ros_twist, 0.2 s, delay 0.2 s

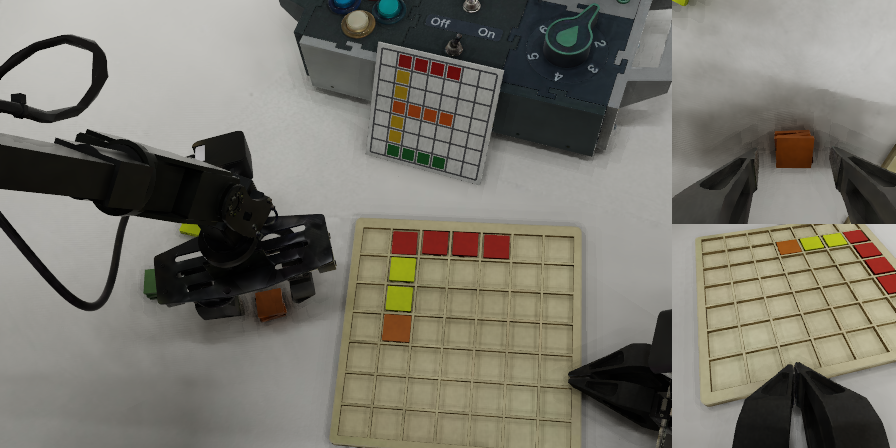R 190 -93 18, 23 81 -54, 96 -28 -1, 0. L 257 190 23, 0 0 -100, 24 -97 0, 47. Camera 0 4 729, 42 16 -89, 7 -99 -14

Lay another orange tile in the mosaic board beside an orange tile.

right_twist: {linear: {x: 0.000, y: -0.002, z: 0.000}, angular: {x: 0.00, y: 0.00, z: 0.00}}
right_gripper: {position: 0.000}
left_twist: {linear: {x: 0.000, y: 0.000, z: 0.000}, angular: {x: 0.00, y: 0.00, z: 0.00}}
left_gripper: {position: 0.044}
